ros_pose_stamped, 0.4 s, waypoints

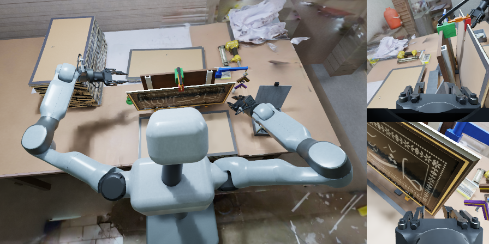R 463 -354 209, 71 25 -65, 55 -78 30, 39. L 595 219 318, 24 -87 -44, -95 -11 -29, 43. Camera -193 -37 1215, 47 -3 -88, -9 -100 -1
right_pose: {position: {x: 0.4635, y: -0.3538, z: 0.2092}, orientation: {x: 0.846, y: 0.335, z: 0.415, w: 0.014}}
right_gripper: {position: 0.0390}
left_pose: {position: {x: 0.5949, y: 0.2188, z: 0.3182}, orientation: {x: 0.582, y: -0.618, z: 0.466, w: 0.249}}
left_gripper: {position: 0.0433}

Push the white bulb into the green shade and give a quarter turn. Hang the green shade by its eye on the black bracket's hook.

right_pose: {position: {x: 0.5107, y: -0.4358, z: 0.1346}, orientation: {x: 0.851, y: 0.117, z: 0.511, w: -0.019}}
right_gripper: {position: 0.0398}
left_pose: {position: {x: 0.6200, y: 0.2708, z: 0.1799}, orientation: {x: 0.681, y: -0.528, z: 0.437, w: 0.256}}
left_gripper: {position: 0.0439}
